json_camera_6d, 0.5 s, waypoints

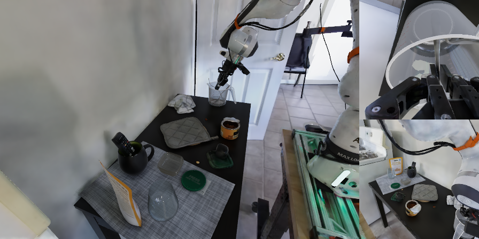R 230 -196 1059, -40 77 51, -3 54 -84, 7. Camera 530, -3 -84 -55
{"arm": {"position": [0.230, -0.196, 1.059], "rotation": [0.918, 0.346, 0.193, -0.029, 0.543, -0.839], "gripper": 0.007}}

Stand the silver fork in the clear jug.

{"arm": {"position": [0.229, -0.184, 1.069], "rotation": [0.913, 0.352, 0.207, -0.020, 0.544, -0.839], "gripper": 0.022}}
